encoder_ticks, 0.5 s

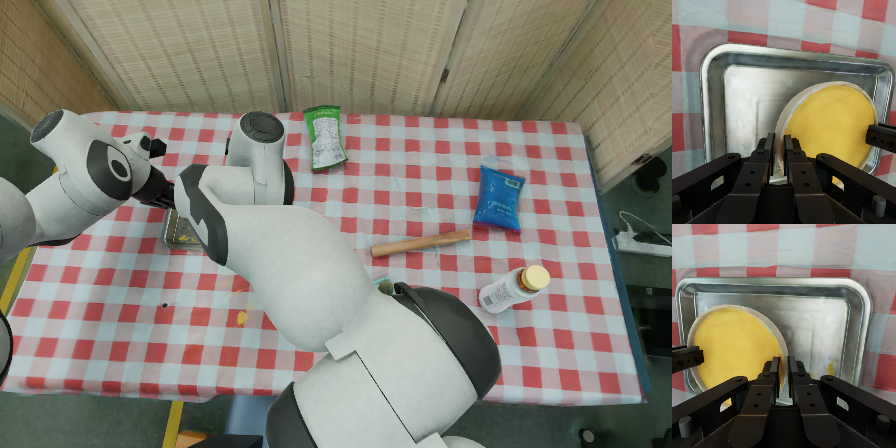R joints 41 48 -8 -86 35 140 -37, 594 212 64, -1 34 -94, 4 -94 -34, 7. L joints 26 31 -14 -113 -19 138 -18, 590 330 59, 1 -34 -94, 3 -94 34, 8. Camera 231 -25 878, 37 1 -93, 4 -100 1
2518,2591,1954,1071,2450,3635,1630,7,2341,2406,1892,764,1836,3614,1838,8

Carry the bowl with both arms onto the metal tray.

2518,2593,1955,1072,2452,3637,1634,27,2339,2408,1896,764,1835,3617,1838,27
